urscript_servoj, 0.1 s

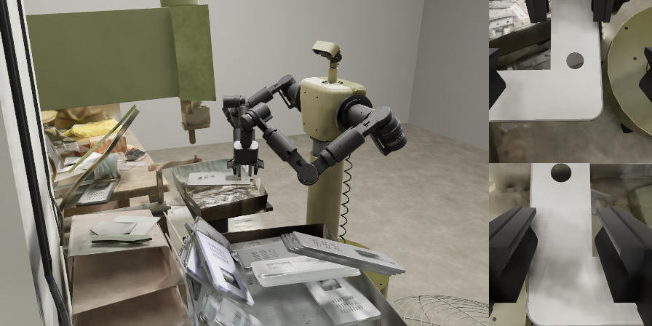R joints -35 77 46 -105 61 94 -4, 388 -29 115, 18 54 -82, 95 -32 0, 34. L joints -142 -96 131 -86 -65 101 41, 407 30 144, -19 -57 -80, -95 32 0, 72. Camera 987 1613 802, -32 -88 -34, -94 34 0
servoj([-0.6190, 1.3466, 0.7970, -1.8379, 1.0611, 1.6368, -0.0662]) # right
rq_move(142) # right
servoj([-2.4753, -1.6770, 2.2879, -1.5068, -1.1344, 1.7593, 0.7205]) # left
rq_move(18) # left

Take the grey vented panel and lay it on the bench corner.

rq_move(182) # right
servoj([-2.5459, -1.6261, 2.2210, -1.5286, -1.2155, 1.8381, 0.7020]) # left
